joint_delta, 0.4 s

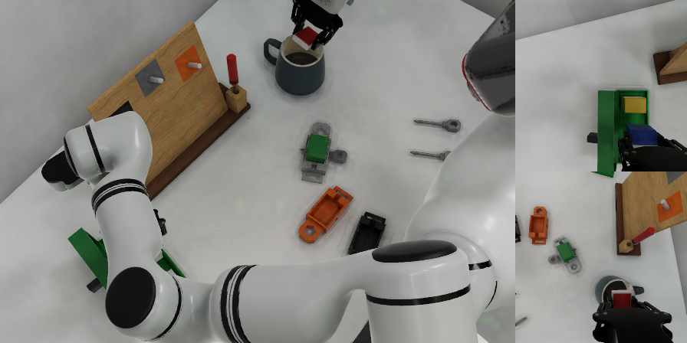R joints 54 84 59 56 74 -72 -248, 443 -201 128, 16 15 -98, 99 2 16, 34. L joints -50 -90 -62 -59 -62 83 163, 389 254 79, -2 1 -100, -16 -99 -1, 48. Camera -31 463 1079, 33 -37 -87, -75 -66 0

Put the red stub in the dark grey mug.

R506506512468515508470489 L500500500500500500500488
